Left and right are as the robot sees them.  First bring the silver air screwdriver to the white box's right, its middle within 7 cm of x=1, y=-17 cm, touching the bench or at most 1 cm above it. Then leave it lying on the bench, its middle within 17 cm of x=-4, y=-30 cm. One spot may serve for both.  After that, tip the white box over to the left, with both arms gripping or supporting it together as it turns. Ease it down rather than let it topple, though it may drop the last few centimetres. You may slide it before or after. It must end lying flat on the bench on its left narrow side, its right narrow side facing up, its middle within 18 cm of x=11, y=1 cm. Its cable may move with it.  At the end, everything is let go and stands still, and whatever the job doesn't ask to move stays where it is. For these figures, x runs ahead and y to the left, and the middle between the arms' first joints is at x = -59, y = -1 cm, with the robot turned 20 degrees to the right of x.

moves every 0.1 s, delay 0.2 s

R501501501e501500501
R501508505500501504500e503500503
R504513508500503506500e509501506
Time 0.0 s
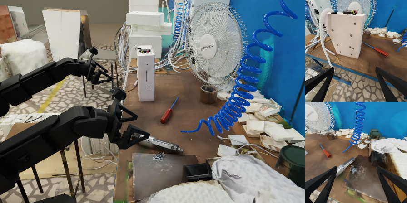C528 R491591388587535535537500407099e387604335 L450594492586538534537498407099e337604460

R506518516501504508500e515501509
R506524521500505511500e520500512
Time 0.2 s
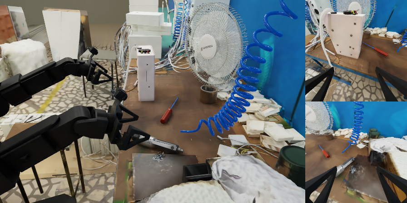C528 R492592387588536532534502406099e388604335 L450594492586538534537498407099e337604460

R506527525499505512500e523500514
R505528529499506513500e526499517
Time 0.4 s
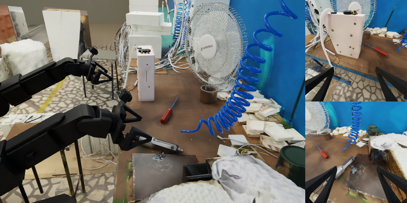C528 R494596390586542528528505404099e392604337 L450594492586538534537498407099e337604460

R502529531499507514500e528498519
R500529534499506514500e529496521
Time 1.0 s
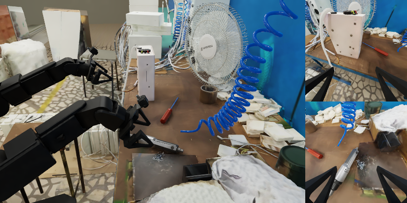C528 R496610402576564509505508400099e410602347 L450594492586538534537498407099e337604460

R492516524496509508500e528489522
R491512521495508506500e525489521
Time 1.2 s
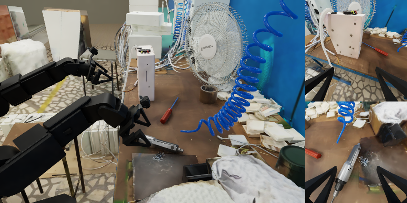C528 R495614406572570502496507400099e416600350 L450594492586538534537498407099e337604460

R491509518495507504500e522489519
R492508515496507503500e520489517
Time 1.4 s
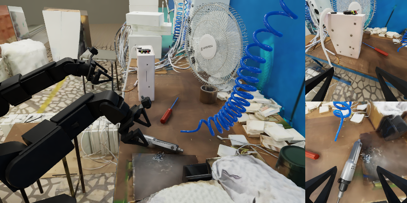C528 R494616409569573495488504401099e421597354 L450594492586538534537498407099e337604460

R494506512497506502500e517490516
R495504511498505501500e513492513
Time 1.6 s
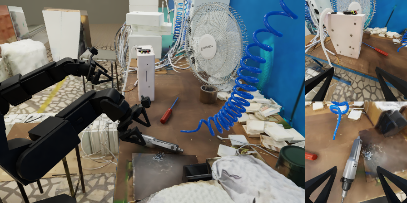C528 R493617411566574489481502402099e425595357 L450594492586538534537498407099e337604460

R495503509498503500500e509494511
R495502508e505496508
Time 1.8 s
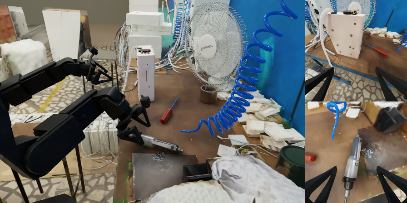C528 R492617412566574485476501403099e429593359 L450594492586538534537498407099e337604460

R496501506e501499505
R497501504
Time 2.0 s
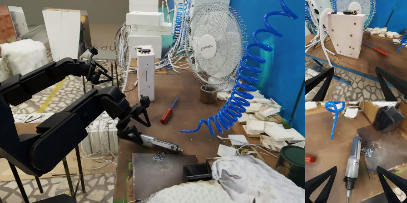C528 R492617412566574484476501403099e430592360 L450594492586538534537498407099e337604460

R497501504
R497502504
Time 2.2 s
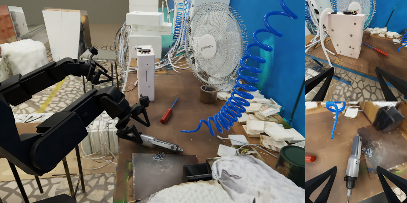C528 R492617413566574484476501403099e430592360 L450594492586538534537498407099e337604460

R498501504
R498501503
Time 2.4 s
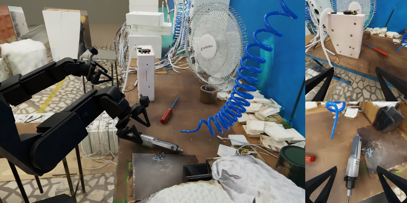C528 R492618413566574484476500403099e430592361 L450594492586538534537498407099e337604460

hold
hold
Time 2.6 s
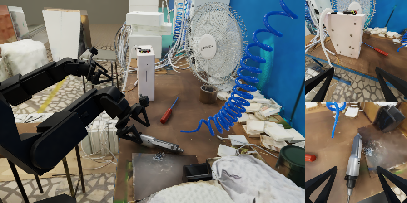C528 R492618413566574484476500403099e430592361 L450594492586538534537498407099e337604460

hold
R502504500
R505507500
R508515499500501502487
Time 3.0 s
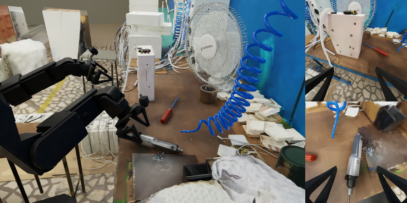C528 R492618414566573484477500403099e430592361 L450594492586538534537498407099e337604460

R512520497500502502487e488506509
R514521494500503501482e488506509
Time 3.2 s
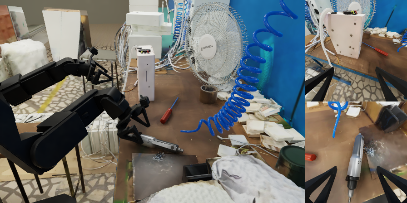C528 R493620415566573485478500402093e429592362 L450594492586538534537498407099e337604460

R511523494502503503489
R507520491500502503485
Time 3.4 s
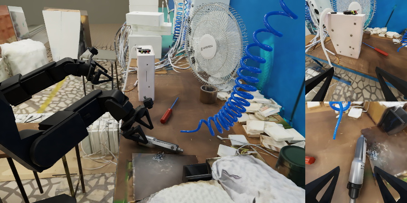C528 R497622415567572485477501403080e428593364 L450594492586538534537498407099e337604460

R506514490500503502491
R503509494500502502491
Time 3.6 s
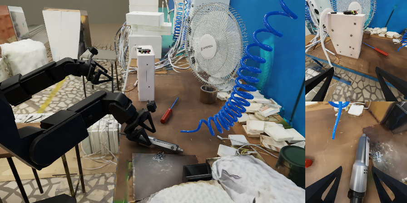C528 R499626414567573484477500403069e427593365 L450594492586538534537498407099e337604460

R501507496
R501504497501501501460
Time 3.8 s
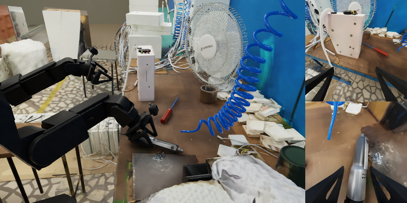C528 R500627414566573483477499403062e427593365 L450594492586538534537498407099e337604460

R500504497501501501460
R500503497501501501460
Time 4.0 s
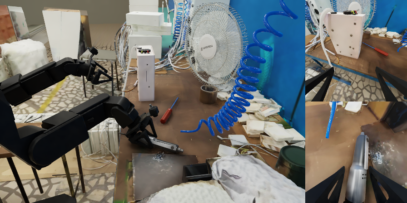C528 R500628413566573483477499403042e427593365 L450594492586538534537498407099e337604460

R500502498501501501463
R500502498501501501463
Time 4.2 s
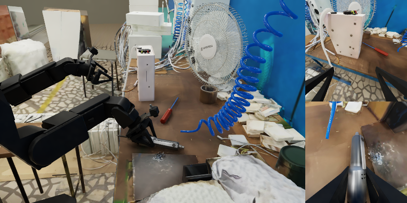C528 R500628414566573484477499403039e427593365 L450594492586538534537498407099e337604460

R500502498501501501463
R504492501
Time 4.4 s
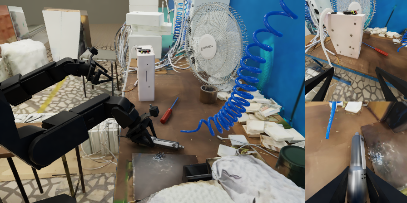C528 R500628414566573484477499403039e427593365 L450594492586538534537498407099e337604460

R507483504
R505478508
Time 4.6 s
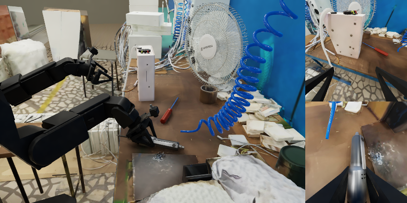C528 R500628414565574484476499403039e427593366 L450594492586538534537498407099e337604460

R504472510500499497490
R505476509500498496490
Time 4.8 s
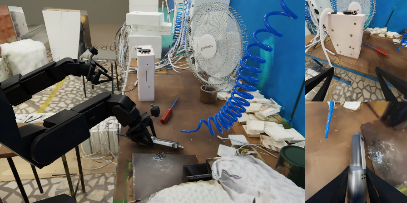C528 R499627414561577483474498403039e428592366 L450594492586538534537498407099e337604460

R510478507501498494490
R510481505501499494490
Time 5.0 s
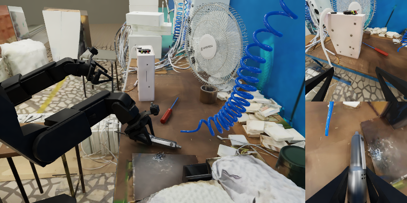C528 R498626415560578483475498403039e429592367 L450594492586538534537498407099e337604460

R509483504501499495490
R508483504501499495490
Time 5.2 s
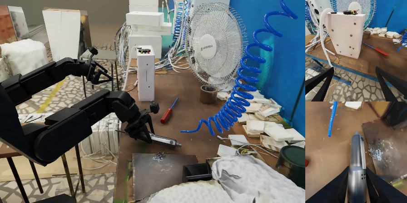C528 R498625416561578483475498403039e430591367 L450594492586538534537498407099e337604460

R509483503501499495490
R507486504501499496490
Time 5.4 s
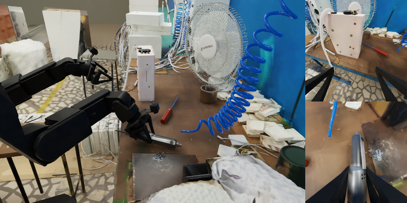C528 R498625416561577483475498403039e430591367 L450594492586538534537498407099e337604460

R505492501
R502498499
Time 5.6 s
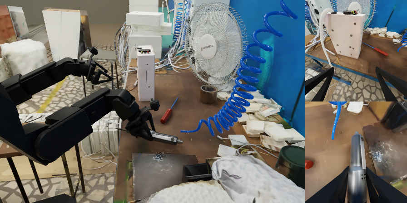C528 R500622417563576484476500403039e431591367 L450594492586538534537498407099e337604460

hold
hold
